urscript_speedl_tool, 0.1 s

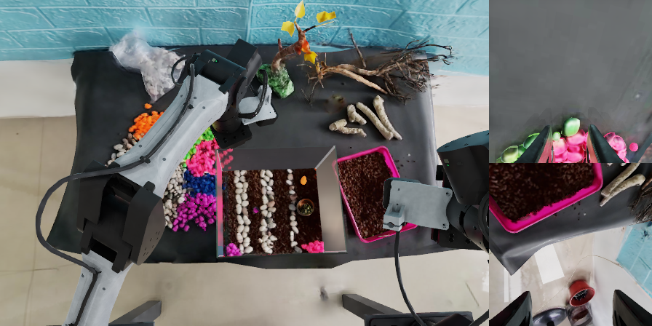R 307 503 77, 23 91 35, 1 -36 93, 55. L -19 710 231, 8 99 -9, 41 -12 -90, 24. Camera 729, 1 97 24, 100 -1 0

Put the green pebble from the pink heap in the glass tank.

speedl(in_tool([0.000, 0.000, 0.000, 0.00, 0.00, 0.00]), a=5) # right
rq_move(109) # right
speedl(in_tool([0.000, -0.003, 0.027, 0.00, 0.00, 0.00]), a=5) # left
rq_move(189) # left
